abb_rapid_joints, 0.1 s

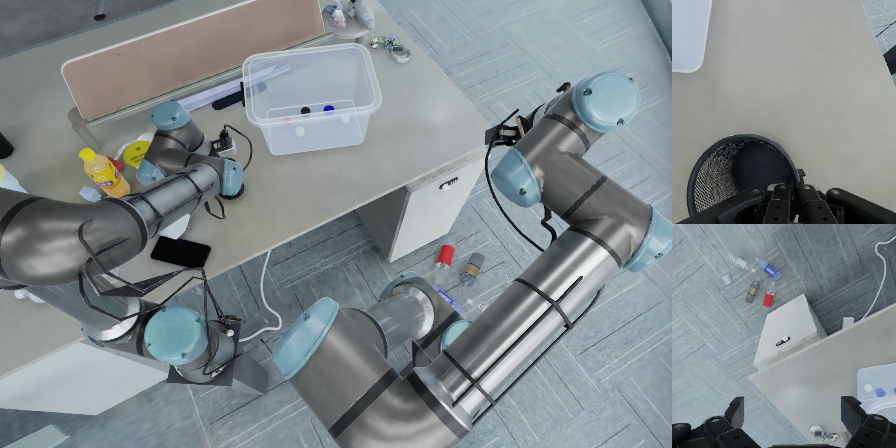R joints 44 -127 110 -95 -71 -42, 372 -373 433, 48 -3 -88, 1 100 -3, 88. L joints 79 -86 127 -135 -99 -117, 454 313 92, 4 -16 -99, -96 -27 0, 5. Camera -167 -43 1093, 45 3 -89, 6 -100 0
T_ROB_R: MoveAbsJ [44.3,-126.9,110.1,-95.4,-71.3,-41.7], vmax, fine, tool0;
T_ROB_R: g_MoveTo 87.6;
T_ROB_L: MoveAbsJ [79.4,-86.4,126.9,-134.8,-98.8,-116.6], vmax, fine, tool0;
T_ROB_L: g_MoveTo 5.3;

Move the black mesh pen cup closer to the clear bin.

T_ROB_L: MoveAbsJ [79.7,-85.2,126.3,-135.7,-98.8,-116.3], vmax, fine, tool0;
T_ROB_L: g_MoveTo 0.0;
